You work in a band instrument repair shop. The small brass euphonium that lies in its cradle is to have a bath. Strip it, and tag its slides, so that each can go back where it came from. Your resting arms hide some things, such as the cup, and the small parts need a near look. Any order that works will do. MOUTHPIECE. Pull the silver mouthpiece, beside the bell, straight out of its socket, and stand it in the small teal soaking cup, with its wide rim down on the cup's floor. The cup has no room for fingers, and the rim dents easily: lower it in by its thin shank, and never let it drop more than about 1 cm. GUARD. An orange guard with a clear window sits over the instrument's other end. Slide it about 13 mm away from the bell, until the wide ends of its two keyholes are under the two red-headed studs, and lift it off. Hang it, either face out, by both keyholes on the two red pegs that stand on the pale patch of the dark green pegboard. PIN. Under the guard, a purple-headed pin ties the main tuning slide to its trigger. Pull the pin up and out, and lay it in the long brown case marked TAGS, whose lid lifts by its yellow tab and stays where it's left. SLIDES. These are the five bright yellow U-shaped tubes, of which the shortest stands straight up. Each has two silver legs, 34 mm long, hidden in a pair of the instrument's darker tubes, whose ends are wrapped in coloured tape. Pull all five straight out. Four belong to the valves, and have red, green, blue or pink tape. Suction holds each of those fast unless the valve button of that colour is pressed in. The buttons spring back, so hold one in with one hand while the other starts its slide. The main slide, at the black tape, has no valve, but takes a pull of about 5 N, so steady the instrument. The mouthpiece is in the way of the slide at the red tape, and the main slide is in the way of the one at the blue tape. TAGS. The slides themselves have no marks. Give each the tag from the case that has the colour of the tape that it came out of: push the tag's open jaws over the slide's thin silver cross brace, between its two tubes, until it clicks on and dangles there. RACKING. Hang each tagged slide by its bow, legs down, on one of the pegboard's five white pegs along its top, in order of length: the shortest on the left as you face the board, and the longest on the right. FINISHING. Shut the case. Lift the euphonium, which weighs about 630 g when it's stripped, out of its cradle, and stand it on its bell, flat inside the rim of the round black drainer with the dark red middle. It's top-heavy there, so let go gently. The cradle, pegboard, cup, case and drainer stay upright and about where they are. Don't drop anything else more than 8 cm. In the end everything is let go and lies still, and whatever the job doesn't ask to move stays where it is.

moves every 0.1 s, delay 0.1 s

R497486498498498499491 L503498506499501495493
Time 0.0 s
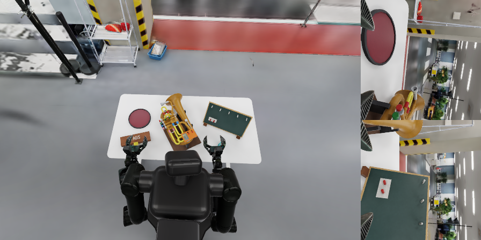C562 R556819393499512599600502501096e552791244 L418826397514512598598488487097e435793255

R494471496497496499491 L505496512498502491493
R493460495498495499492e531492491 L506492516498502490494e476501507
R496475496498497499500e536494496 L503494511499501494500e472497502
R492475497498495498490 L507496510498503494492
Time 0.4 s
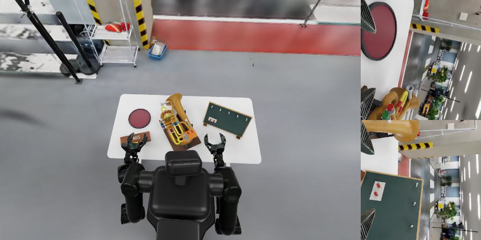C562 R555809392495516599600502504088e558789241 L420824401517513598596476486090e431794257

R489472495496495499491 L508497512497502490493
R491460496498495498493e531496504 L506492516498502489494e478500511
R495474497499496499500e535495506 L503494511499501494500e473496506
R487479500499495498491 L505498510498502495493
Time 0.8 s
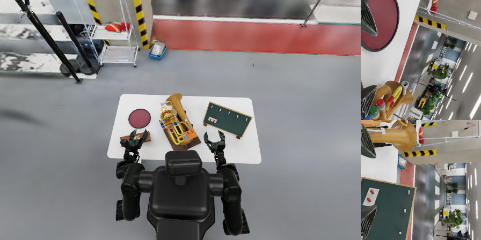C562 R551798390489521597599501511079e568788242 L422822406521513597592463485084e423794260

R478480500496495498491 L508497512497502490493
R471469501497494498493e515513530 L506494516497502489494e481500515
R467477503498494499495e514514535 L505493517498502489490e478499516
R464487505498494498500 L506495516497503490492
